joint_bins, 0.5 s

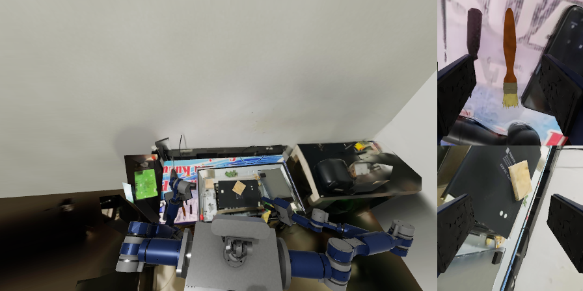R joints -42 19 3 -133 9 22 -37, 344 -220 157, 57 64 -52, 34 39 85, 60. L joints -100 -103 117 -127 11 142 137, 316 309 91, -1 0 -100, -39 92 0, 52. Camera -90 54 1206, 64 4 -77, 7 -100 1

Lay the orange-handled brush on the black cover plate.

128 128 128 128 128 128 128 178 133 130 128 130 128 121 128 153
